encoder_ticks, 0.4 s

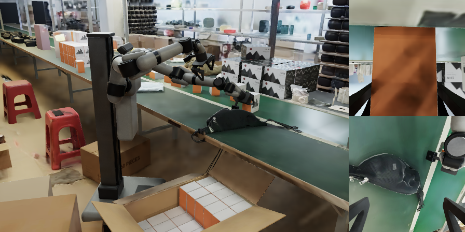R joints -82 63 -43 -106 11 -21 -81, 450 -105 753, 28 35 -89, 49 75 45, 89. L joints -61 1 -39 -48 -97 -9 -74, 713 158 527, 58 59 -57, -71 70 0, 65. Camera 455 -1688 1092, -10 93 -34, 99 11 0
1120,2770,1559,844,2175,1813,1128,89,1356,2065,1605,1501,944,1948,1206,65

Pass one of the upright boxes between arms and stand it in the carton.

1120,2770,1559,844,2175,1813,1128,89,1342,2129,1560,1387,1015,1938,1148,25
